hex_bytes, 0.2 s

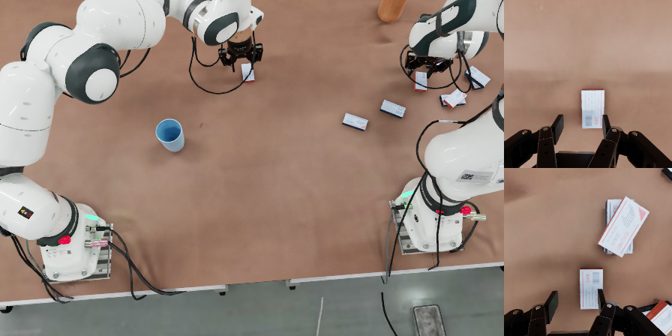R 543 1138 743, 0 100 -1, 99 0 -15, 58. L -43 1135 770, 5 100 -3, 99 -4 11, 59. Camera 1184, -1 94 34, 100 1 0

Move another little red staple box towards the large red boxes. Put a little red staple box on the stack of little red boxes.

80283F81E80080080058F7E983A823807802804597
